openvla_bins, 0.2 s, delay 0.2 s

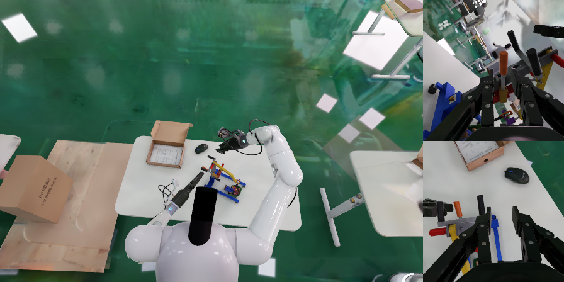R 45 43 1351, -49 18 85, 56 -69 47, 31. L -62 203 1411, 63 -72 30, 30 -14 -94, 25. Camera 1495, 1 -52 -85

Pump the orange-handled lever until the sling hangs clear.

117 138 140 126 125 122 84 128 128 128 128 128 128 71
